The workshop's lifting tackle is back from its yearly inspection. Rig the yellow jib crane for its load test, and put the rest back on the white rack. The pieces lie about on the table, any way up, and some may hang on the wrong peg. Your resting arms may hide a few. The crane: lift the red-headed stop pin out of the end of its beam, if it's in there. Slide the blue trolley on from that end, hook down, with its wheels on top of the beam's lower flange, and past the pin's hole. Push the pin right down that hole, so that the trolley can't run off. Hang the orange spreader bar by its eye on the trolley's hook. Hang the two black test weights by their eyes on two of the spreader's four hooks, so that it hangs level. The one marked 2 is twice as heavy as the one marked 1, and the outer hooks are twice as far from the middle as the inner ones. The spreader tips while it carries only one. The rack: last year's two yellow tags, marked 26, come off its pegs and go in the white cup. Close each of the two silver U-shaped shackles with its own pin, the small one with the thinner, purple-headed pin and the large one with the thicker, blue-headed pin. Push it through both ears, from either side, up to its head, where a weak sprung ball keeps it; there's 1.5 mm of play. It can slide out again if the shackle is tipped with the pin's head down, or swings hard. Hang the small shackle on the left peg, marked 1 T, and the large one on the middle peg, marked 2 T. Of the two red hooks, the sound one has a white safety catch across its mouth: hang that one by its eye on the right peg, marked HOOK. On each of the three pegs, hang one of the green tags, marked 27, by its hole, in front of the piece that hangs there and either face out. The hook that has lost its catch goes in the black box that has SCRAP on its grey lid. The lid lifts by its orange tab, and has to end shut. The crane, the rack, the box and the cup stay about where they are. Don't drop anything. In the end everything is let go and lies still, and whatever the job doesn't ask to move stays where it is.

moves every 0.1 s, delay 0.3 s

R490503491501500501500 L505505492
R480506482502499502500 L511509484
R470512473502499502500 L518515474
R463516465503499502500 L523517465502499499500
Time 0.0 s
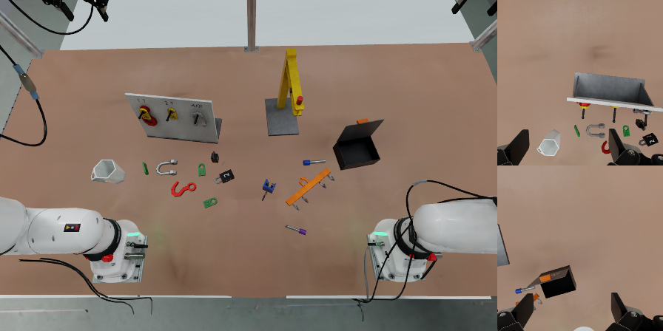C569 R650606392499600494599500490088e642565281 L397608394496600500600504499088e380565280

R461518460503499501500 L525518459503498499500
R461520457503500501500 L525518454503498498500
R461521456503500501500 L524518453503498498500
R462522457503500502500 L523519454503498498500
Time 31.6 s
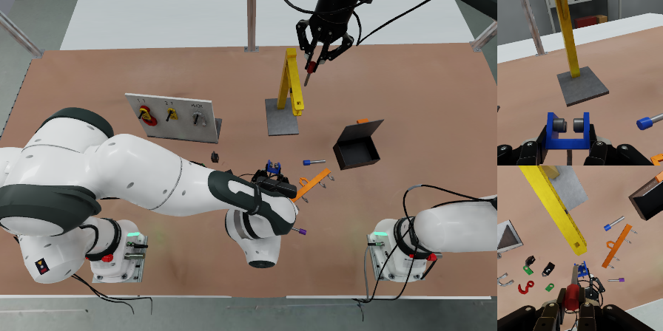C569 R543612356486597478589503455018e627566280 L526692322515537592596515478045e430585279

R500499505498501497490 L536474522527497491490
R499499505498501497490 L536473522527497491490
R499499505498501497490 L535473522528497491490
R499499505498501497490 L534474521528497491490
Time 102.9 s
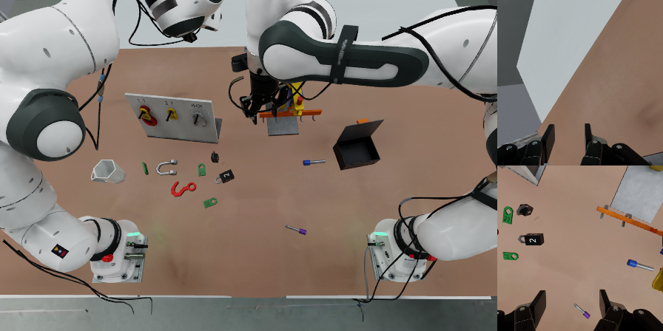C569 R514651342505598479590505544065e615576296 L436647438450570550548571449038e404582305

R465534492500480501500
R468530494500482501500
R467534492500482502500
R466536492501480502500
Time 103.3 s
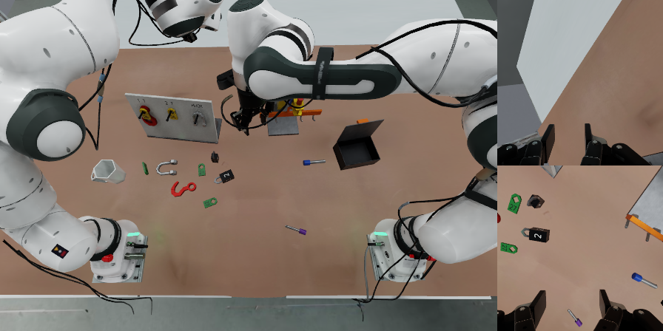C569 R507659338508598481580505560065e610579299 L436647438450570550548571449038e404582305

R470532494501483501500
R470535492501482501500
R468538491501480501500
R472533494500483501500
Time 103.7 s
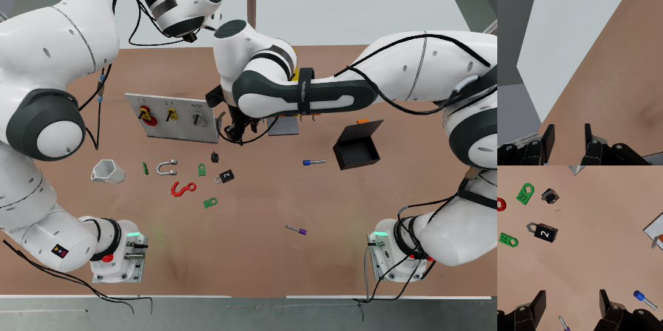C569 R501668335510598484567505574065e605584302 L436647438450570550548571449038e404582305

R471537492500481501500
R470540492500479501500
R474533495501484501500
R473537493501482501500
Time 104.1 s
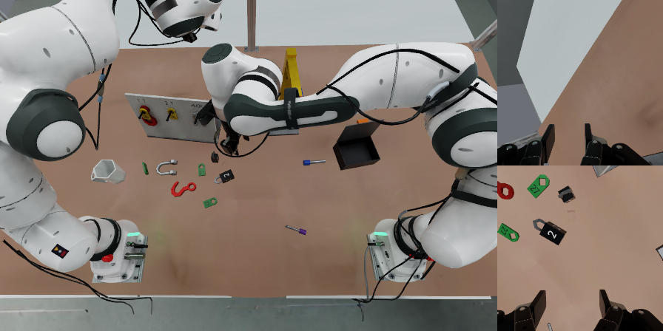C569 R495678330512598487551505586065e600589304 L436647438450570550548571449038e404582305

R473540493501479501500
R473544493502476501500
R472548491502475501500
R473548492502474501500
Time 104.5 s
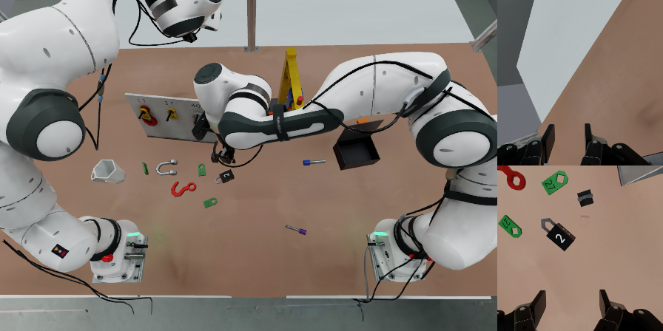C569 R491687327513599490533505594065e595593305 L436647438450570550548571449038e404582305

R474548493502474500500
R476545495502474500500
R478542496502475500500
R481533498501482500500
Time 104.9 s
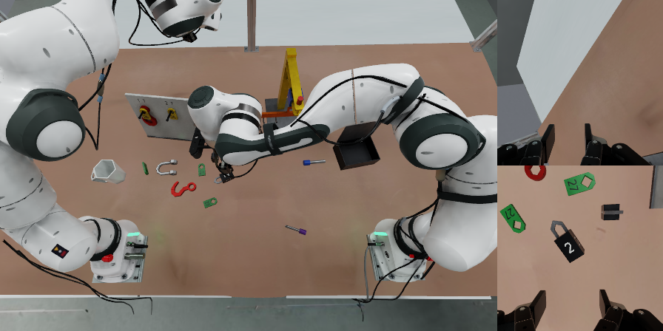C569 R486699324514599495507504600065e591599306 L436647438450570550548571449038e404582305

R483529499501483501500
R485526501502484501500
R486524501502485501500
R488523500502488500500
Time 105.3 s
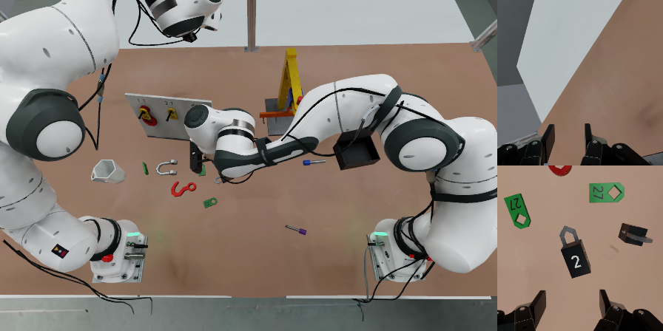C569 R483707322514599499486503599065e587603306 L436647438450570550548571449038e404582305

R489522499502489500500
R489522499502489500500
R489522499502489500500
R491519499502492500500
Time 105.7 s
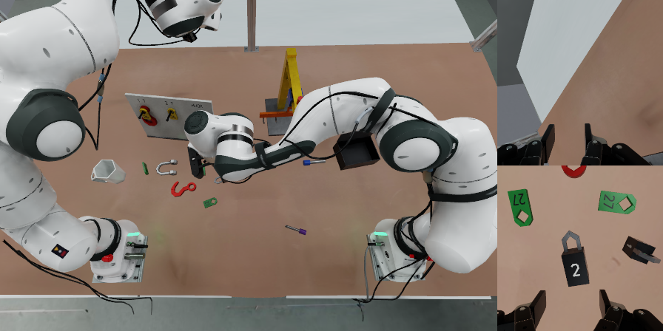C569 R481711322513599501471502596065e586605307 L436647438450570550548571449038e404582305

R491518499502493499500
R492518499502493499500
R492517500502493500500
R492517500502495500500
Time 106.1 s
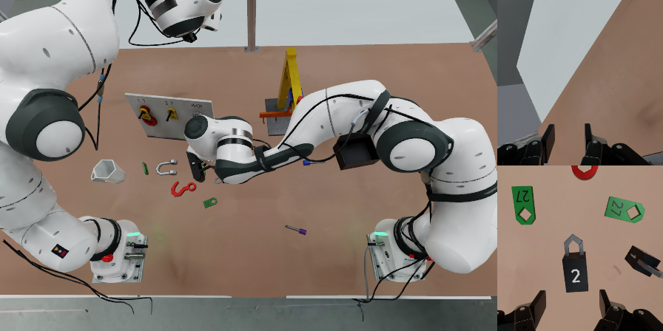C569 R480713322512599503463502593065e585607307 L436647438450570550548571449038e404581305

R493516500502496500500
R494515500
R494514499
R494513499
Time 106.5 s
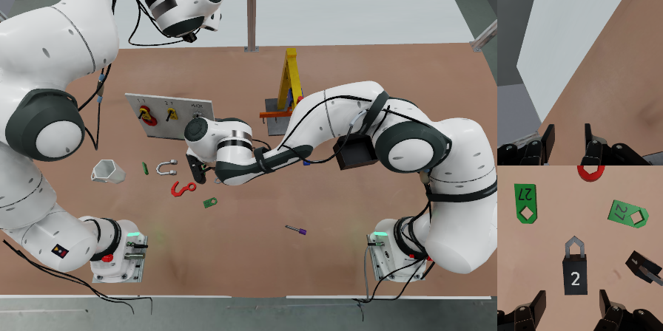C569 R480714322512599504459501591065e585607307 L436647438450570550548571449038e404581305

R495513499
R495512499
R495510500
R495508501
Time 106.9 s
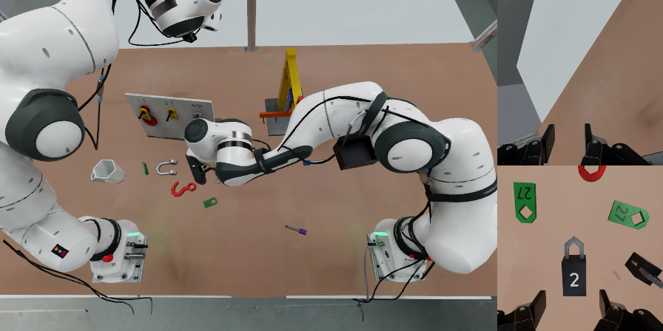C569 R480715322512599504458501591065e585607307 L436647438450570550548571449038e404581305

R495508501
R495507501
R495507500
R495505500
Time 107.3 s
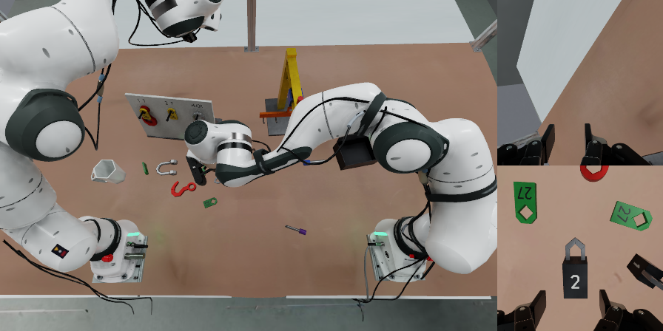C569 R480716322512599505457501590065e584608307 L436647438450570550548571449038e404581305

R495503501
R496502501
R497501501
R498501501
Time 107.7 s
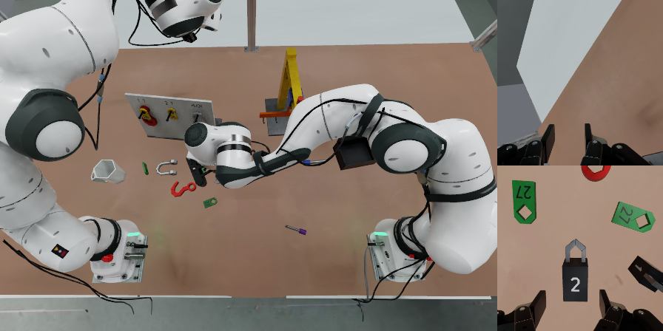C569 R479717321512599505456500590065e584609307 L436647438450570550548571449038e404581305

R498501501
R498501500
hold
hold
hold
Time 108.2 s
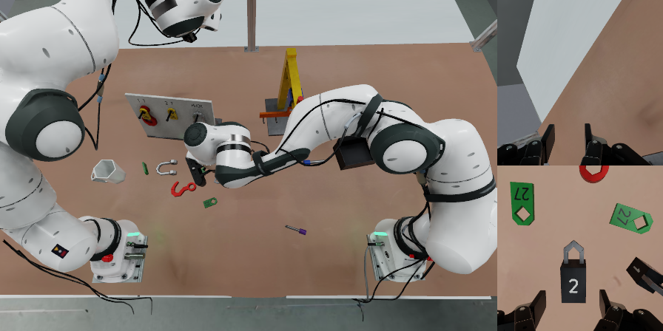C569 R479717322512599505456500590065e583609307 L436647438450570550548571449038e404581305

hold
hold
hold
hold
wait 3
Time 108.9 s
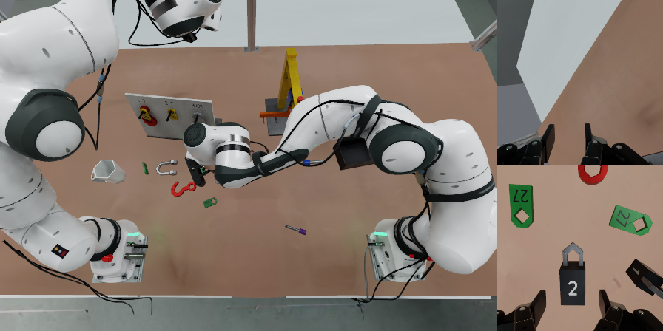C569 R478717322511599505457500590065e583610307 L436647438450570550548571449038e404581305

R502506500
R502513500
R502519500
R501522499499501500500
R499521499
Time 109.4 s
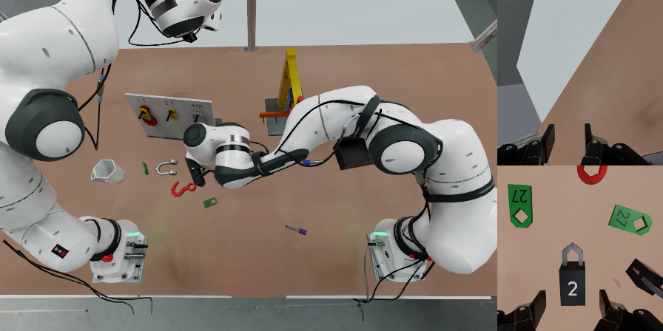C569 R479718322512599506457500590065e583611307 L436647438450570550548571449038e404581305

R497516500
R496512500
R496510501
R496509500
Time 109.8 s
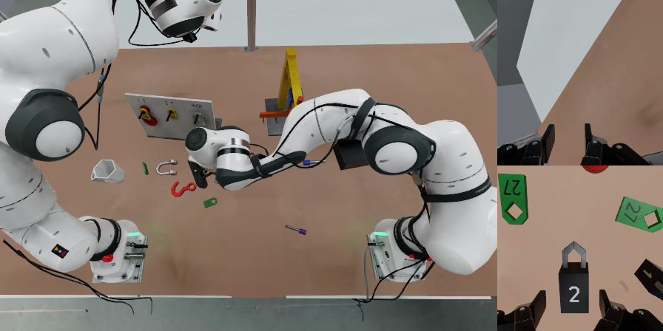C569 R480725322514599505458501591065e582613307 L436647438450570550548571449038e404581305

R496508500
R496508500
R496508500
R496507500
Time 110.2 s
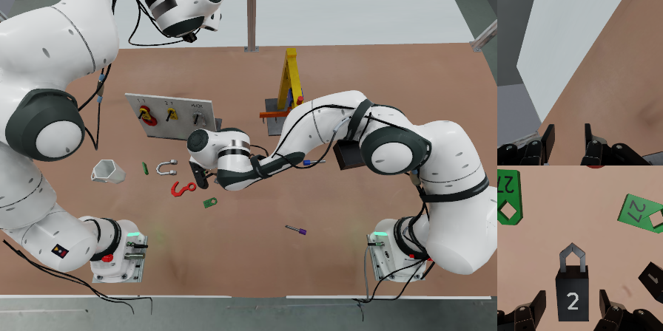C569 R480727322514599505458501591065e581615308 L436647438450570550548571449038e404581305

R496505500
R496503500
R496502500
R496501500
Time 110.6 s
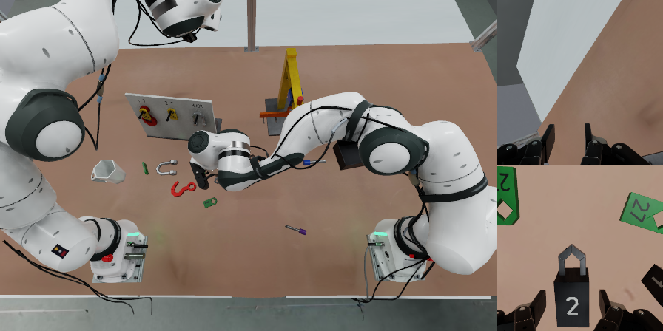C569 R480729322514599505458501591065e581615308 L436647438450570550548571449038e404581305

R497501500
hold
hold
hold
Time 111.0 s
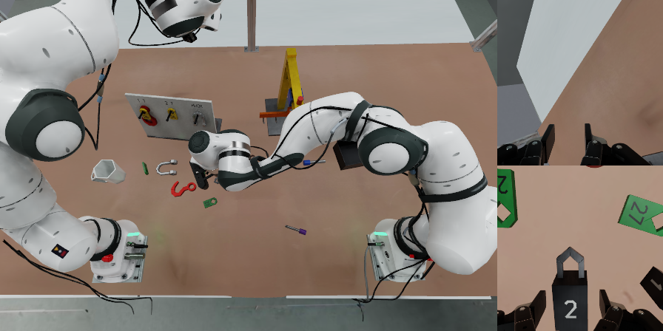C569 R479729322512599505458501591065e581616308 L436647438450570550548571449038e404581305

hold
R501501499500500500460
R502501499500500500460
R502496499500500500460
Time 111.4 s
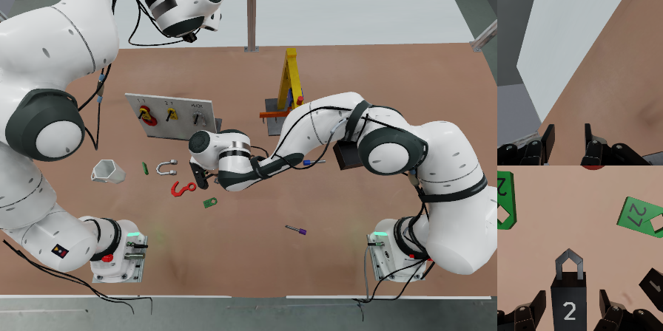C569 R479729322512599505458501591065e581616308 L436647438450570550548571449038e404581305

R502492499500500500460
R502481499500500500465
R502471499500500500465
R502465499500500500465
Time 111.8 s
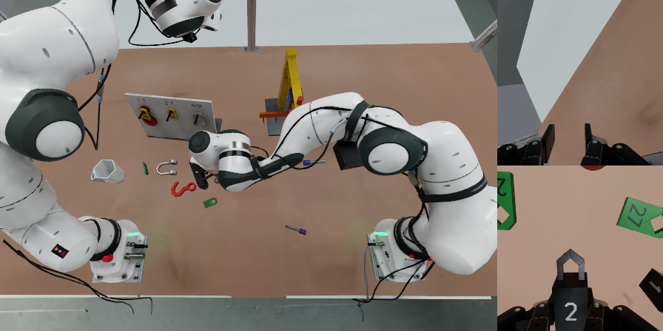C569 R479730322512599505458501591035e581616308 L436647438450570550548571449038e404581305

R504462498
R507469497
R509478496498500498490
R511485495497500497490
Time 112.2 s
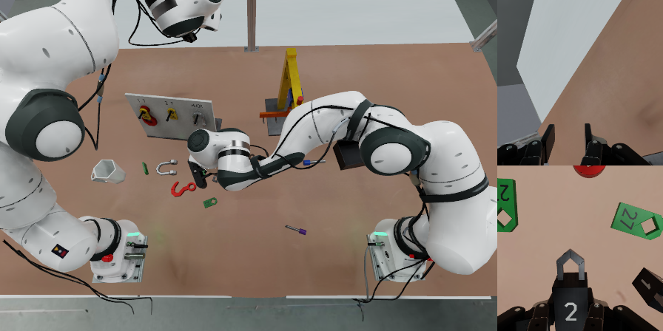C569 R478726323510599506458499591035e581614307 L436647438450570550548571449038e404581305

R511489495497500497490
R511490494497500497490
R510490494497500498490
R510490494497500498490
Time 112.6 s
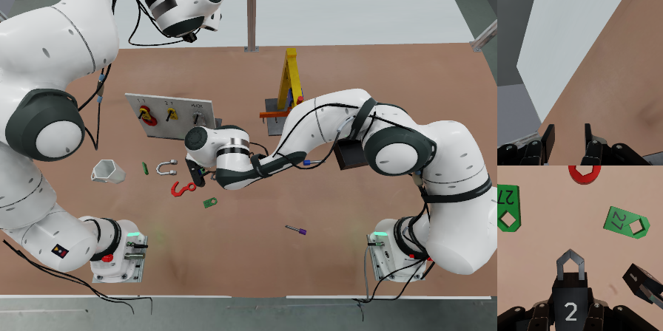C569 R477722323510599508458497591035e582612307 L436647438450570550548571449038e404581305

R510490494497500498490
R510490494497500498490
R510490494497500498490
R509490495497500498490
R508491497
R506494499
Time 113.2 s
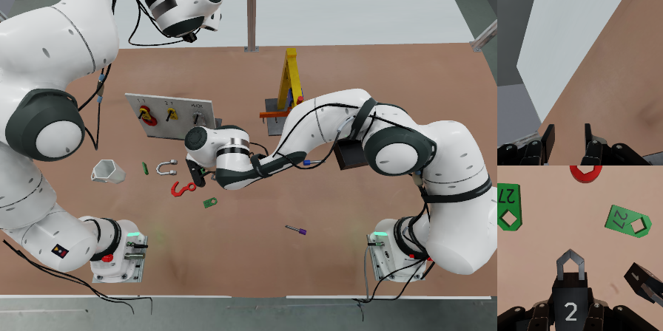C569 R477722323511599507458498591035e582612307 L436647438450570550548571449038e404581305

R505497499
R504499499
R504499499
R504499499
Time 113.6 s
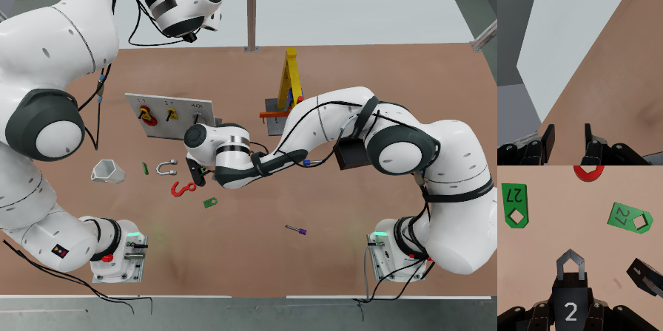C569 R479719322512599506459500591035e583611307 L436647438450570550548571449038e404581305

R504499499
R504499499
R503499499
R503499499
R503499499
R503498499
R502498499
R502498500
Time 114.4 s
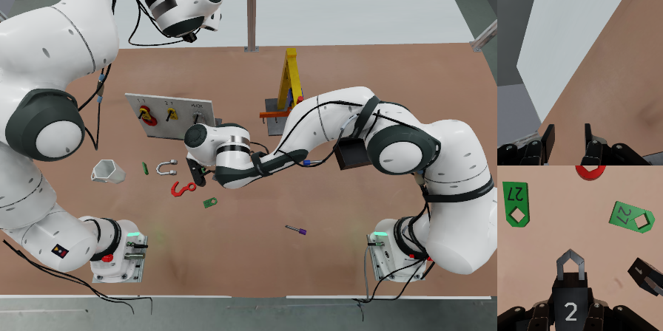C569 R479719322512599505458500591035e583611307 L436647438450570550548571449038e404581305

R502499500
R502499500
R502499500
R502499499
R502499499
R502499500
R502499500
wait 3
R503496501501503502490
R505494502503506504490
R509490505505512508490
R512486507507518511490
R517484509509521513490
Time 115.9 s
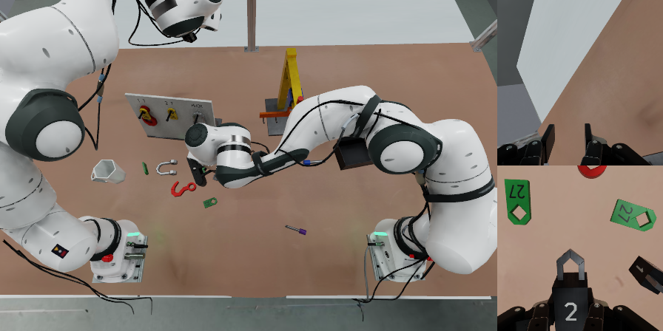C569 R480719322512599505459500591035e584608307 L436647438450570550548571449038e404581305

R520482511510522514490
R522482512511522514490
R522482513512522514490
R522482514513521514490
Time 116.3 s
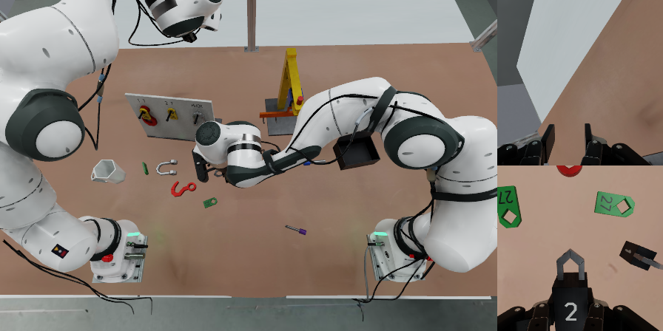C569 R483715324502600509477492597035e590600307 L436647438450570550548571449038e404581305

R521482514513521514490
R520481514513521515490
R519480514512521515490
R519479514512521516490
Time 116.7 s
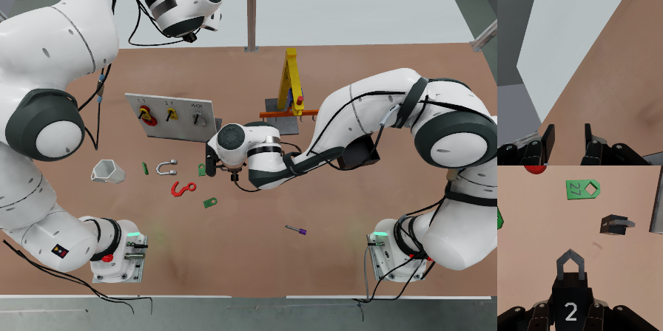C569 R490711327494598518501482598035e598590303 L436647438450570550548571449038e404581305

R518478514512521516490
R517478513512521516490
R516478511511520516490
R514477510511520517490
